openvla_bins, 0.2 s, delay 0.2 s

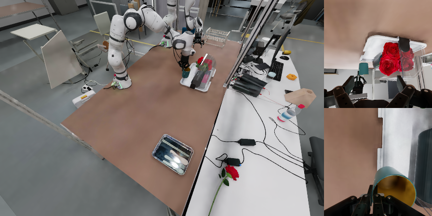R 225 -406 1205, 1 59 81, 90 34 -26, 6. L 439 -751 1405, -12 98 -13, 99 10 -9, 88. Camera 861, -1 -60 -80

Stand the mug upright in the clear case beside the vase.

133 131 131 129 129 128 0 128 124 128 126 128 129 255
